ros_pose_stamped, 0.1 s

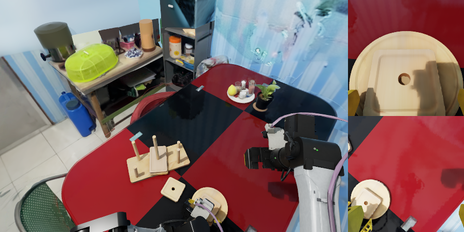R 273 -275 299, 46 2 -89, -1 -100 -2, 94. L 185 -87 51, 65 -52 -55, -60 -80 3, 94. Camera -49 4 852, 69 4 -72, 2 -100 -3
right_pose: {position: {x: 0.2729, y: -0.2749, z: 0.2991}, orientation: {x: -0.972, y: 0.007, z: -0.235, w: 0.011}}
right_gripper: {position: 0.0944}
left_pose: {position: {x: 0.1853, y: -0.0868, z: 0.0511}, orientation: {x: 0.837, y: -0.274, z: 0.444, w: 0.165}}
left_gripper: {position: 0.0938}

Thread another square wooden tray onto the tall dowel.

right_pose: {position: {x: 0.2730, y: -0.2748, z: 0.2992}, orientation: {x: -0.972, y: 0.007, z: -0.235, w: 0.011}}
left_pose: {position: {x: 0.1867, y: -0.0846, z: 0.0503}, orientation: {x: 0.840, y: -0.265, z: 0.446, w: 0.160}}
left_gripper: {position: 0.0944}
